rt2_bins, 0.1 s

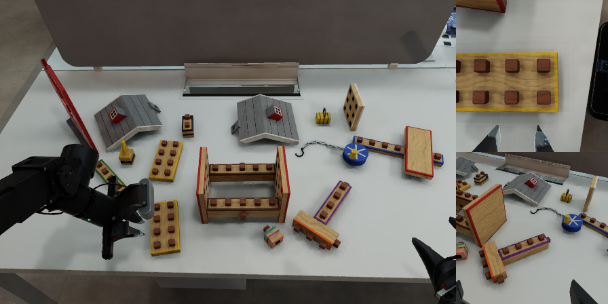R 239 -301 214, 84 44 -31, 46 -89 -1, 74. L 323 215 73, 10 -49 -87, -99 -17 -2, 26. Camera -1 -1 701, 64 4 -77, 2 -100 -3

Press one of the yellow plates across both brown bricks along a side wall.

0 128 128 128 128 128 128 37 128 128 128 128 128 128 178
